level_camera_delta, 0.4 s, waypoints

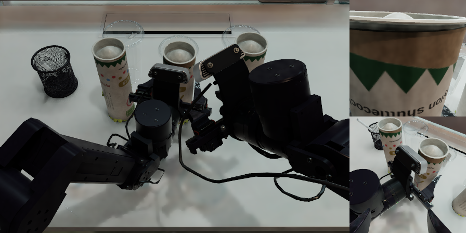R 46 459 361, -52 51 68, 80 1 60, 58. L 4 584 530, 25 5 97, 97 -1 -25, 80. Camera 702, -1 81 59, 100 1 0

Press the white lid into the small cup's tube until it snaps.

R500500500500501500499 L490500465500500500503
